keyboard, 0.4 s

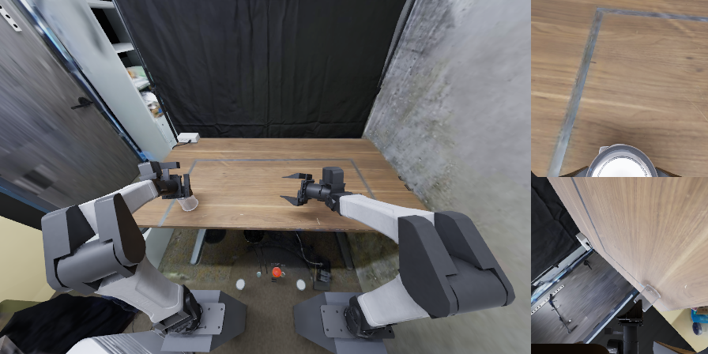R 69 466 384, -75 40 53, -11 71 -70, 74. L -392 561 420, -4 72 69, 100 -2 8, 66. Camera 642, -1 73 69, 100 1 0

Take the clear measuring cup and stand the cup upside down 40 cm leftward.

R> x1 L> w1 z8
